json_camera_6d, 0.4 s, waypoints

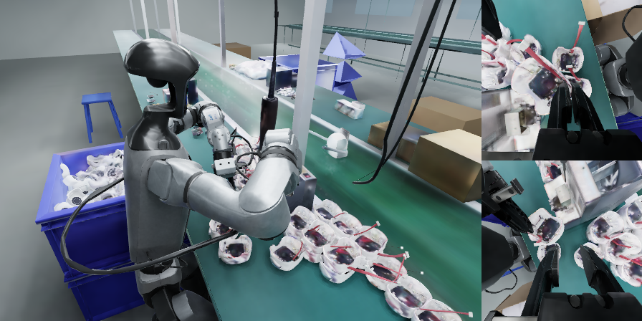R 66 90 677, -11 50 86, 99 15 3, 32. L -29 108 738, 17 98 -6, -98 16 -10, 5. Camera 583, 0 -87 -50
{"right": {"position": [0.066, 0.090, 0.677], "rotation": [0.114, -0.850, 0.514, 0.988, 0.152, 0.033], "gripper": 0.032}, "left": {"position": [-0.029, 0.108, 0.738], "rotation": [0.090, -0.072, -0.993, -0.981, 0.163, -0.101], "gripper": 0.005}}

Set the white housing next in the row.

{"right": {"position": [0.066, 0.090, 0.677], "rotation": [0.114, -0.850, 0.515, 0.988, 0.153, 0.034], "gripper": 0.032}, "left": {"position": [-0.024, 0.113, 0.733], "rotation": [0.093, -0.071, -0.993, -0.981, 0.166, -0.104], "gripper": 0.000}}
